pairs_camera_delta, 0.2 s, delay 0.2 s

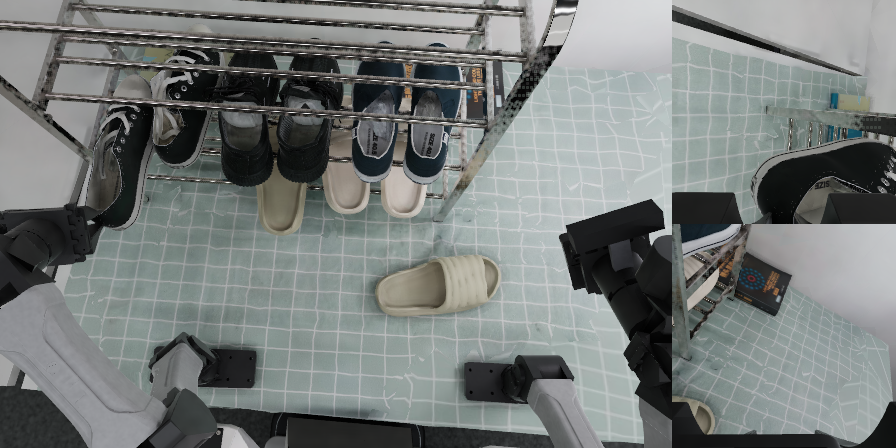R 379 33 653, 6 -60 80, 89 -33 -32, 49. L -357 -7 664, -23 -26 94, -1 -96 -27, 16. Camera 915, 0 -30 -96

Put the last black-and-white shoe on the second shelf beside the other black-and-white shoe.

R: position x=+0 y=+0 z=+0 rotation rx=-0.1 ry=+0.0 rz=-0.1 grip=+1 | L: position x=-9 y=-74 z=+1 rotation rx=-0.5 ry=-5.0 rz=-2.1 grip=-15
